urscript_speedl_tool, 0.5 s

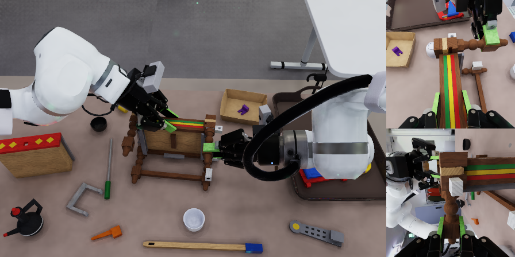R 40 593 407, -98 19 10, 18 98 -1, 25. L -58 594 500, 71 70 -8, -11 1 -99, 36. Camera 743, 0 78 63, 100 0 0

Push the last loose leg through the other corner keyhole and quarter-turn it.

speedl(in_tool([-0.001, -0.002, 0.000, -0.71, -0.01, 0.00]), a=5) # right
rq_move(255) # right
speedl(in_tool([0.000, 0.000, 0.000, 0.00, 0.00, 0.00]), a=5) # left
rq_move(255) # left
